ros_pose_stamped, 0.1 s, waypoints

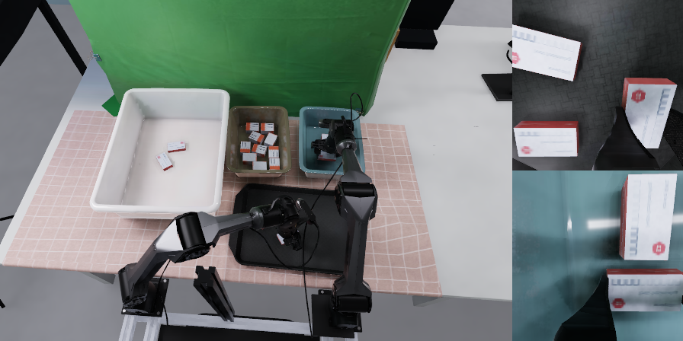R 533 -281 41, 22 0 -97, -3 -100 0, 67. L 201 -134 41, 6 -11 -99, -86 -51 0, 36. Camera -142 -46 1029, 51 3 -86, 6 -100 1
right_pose: {position: {x: 0.5333, y: -0.2811, z: 0.0409}, orientation: {x: 0.994, y: -0.014, z: 0.112, w: 0.000}}
right_gripper: {position: 0.0667}
left_pose: {position: {x: 0.2011, y: -0.1339, z: 0.0406}, orientation: {x: 0.869, y: -0.491, z: 0.052, w: 0.032}}
left_gripper: {position: 0.0363}

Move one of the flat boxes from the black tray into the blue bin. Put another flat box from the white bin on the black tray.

right_pose: {position: {x: 0.5346, y: -0.2786, z: 0.0308}, orientation: {x: 0.993, y: -0.013, z: 0.116, w: 0.002}}
right_gripper: {position: 0.0506}
left_pose: {position: {x: 0.2009, y: -0.1332, z: 0.0254}, orientation: {x: 0.871, y: -0.488, z: 0.047, w: 0.030}}
left_gripper: {position: 0.0558}
